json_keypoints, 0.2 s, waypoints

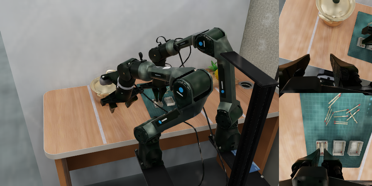R 288 19 34, -2 -1 -100, -3 -100 1, 9. L 168 219 112, 37 10 -92, 27 -96 0, 60. Camera -690 379 734, 81 -23 -54, -27 -96 0
{"right": {"points": [290.4, 20.1, 154.0, 288.3, 33.5, 33.9, 287.5, 4.2, 34.2]}, "left": {"points": [122.6, 206.3, 222.1, 178.4, 180.3, 111.6, 156.7, 257.3, 111.5]}}

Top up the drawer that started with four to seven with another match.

{"right": {"points": [305.1, 11.6, 163.6, 307.5, 26.3, 43.7, 301.4, -1.0, 43.5]}, "left": {"points": [122.6, 206.2, 222.3, 178.3, 180.2, 111.8, 156.6, 257.4, 111.7]}}
